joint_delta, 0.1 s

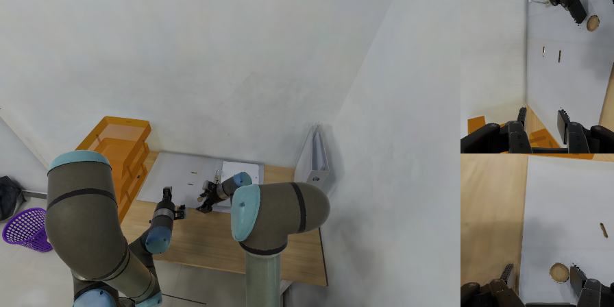R joints 103 -57 116 -164 -52 -251, 503 112 18, 6 64 -76, 100 -4 5, 69. L joints 32 -72 160 -211 -31 -135, 467 240 132, 87 20 -44, -45 1 -89, 40. Camera -62 -56 986, 69 4 -73, 10 -99 4

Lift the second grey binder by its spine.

R500504499498500500499 L500500500500500500501
